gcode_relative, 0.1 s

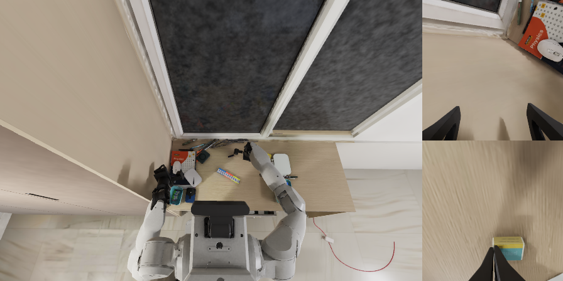R 607 -247 23, 1 0 -100, 98 -20 1, 1. L 390 279 396, 79 12 -61, -56 -29 -78, 65. Camera 78 29 1425, 44 0 -90, 0 -100 0

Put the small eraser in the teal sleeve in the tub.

T1 G91 G1 X0.0 Y0.0 Z0.0 A0.0 B0.0 C0.0 S0.0
T2 G91 G1 X2.4 Y0.9 Z9.3 A-0.3 B-1.5 C0.7 S64.7
